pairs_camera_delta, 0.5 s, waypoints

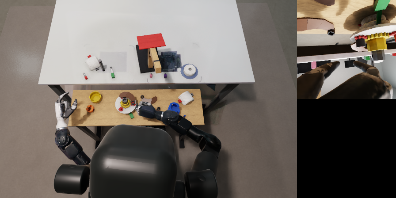R -47 25 1146, -36 -63 69, -93 28 -23, 24, tips -1 90 168, 6 137 173, -6 102 117, -26 105 118, -44 107 116. L -395 -12 1017, 62 -78 8, -78 -61 9, 46, tips -6 73 182, -5 140 187, 9 98 122, 27 101 123, 45 104 119. Camera 1085, 0 -37 -93

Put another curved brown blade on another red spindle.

R: position x=+41 y=-23 z=-1 rotation rx=-19.1 ry=+3.6 rz=+9.0 grip=+9 thumb thumb_x=+0 thumb_y=+0 thumb_z=+0 index index_x=+0 index_y=+0 index_z=+0 | L: position x=+0 y=+0 z=+0 rotation rx=+0.1 ry=-0.1 rz=-0.1 grip=+5 thumb thumb_x=+0 thumb_y=+1 thumb_z=+0 index index_x=+0 index_y=-1 index_z=+0
